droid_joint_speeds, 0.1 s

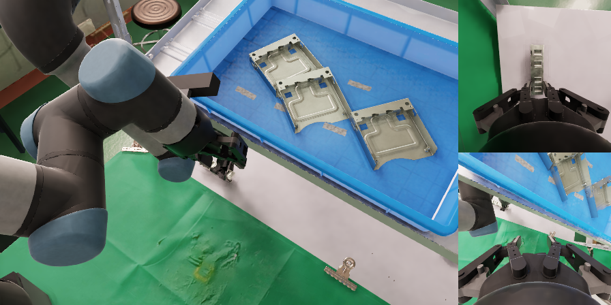R joints -202 -96 140 -162 -86 -61, 465 -283 298, 45 -12 -88, 54 -75 38, 59. L joints -222 -25 83 -146 -89 -152, 602 -98 -80, -1 5 -100, 94 34 0, 28. Camera 249 -602 846, 35 48 -80, 81 -58 0

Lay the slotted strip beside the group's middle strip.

[0.00, 0.00, 0.00, 0.00, 0.00, 0.00, 0.31, 0.00, -0.03, 0.02, 0.02, 0.00, 0.00, 1.00]
